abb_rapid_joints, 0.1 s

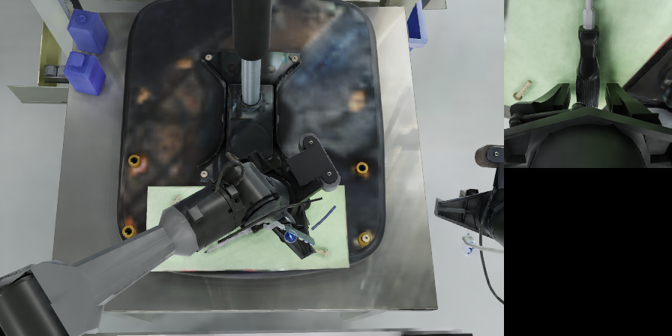R joints -6 55 -42 1 54 -1, 225 -322 127, 48 -6 -87, 12 99 0, 23. L joints -55 103 -80 -4 52 10, 231 -60 77, 15 -31 -94, 90 45 0, 37. Camera 27 3 919, 30 0 -95, -2 -100 0
T_ROB_R: MoveAbsJ [-6.3,54.7,-42.3,1.0,53.6,-1.3], vmax, fine, tool0;
T_ROB_R: g_MoveTo 22.9;
T_ROB_L: MoveAbsJ [-55.5,103.4,-80.2,-3.6,52.2,9.9], vmax, fine, tool0;
T_ROB_L: g_MoveTo 37.0;

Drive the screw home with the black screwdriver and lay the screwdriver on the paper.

T_ROB_R: g_MoveTo 23.6;
T_ROB_L: MoveAbsJ [-55.9,107.8,-87.2,-2.0,61.8,9.5], vmax, fine, tool0;
T_ROB_L: g_MoveTo 37.8;
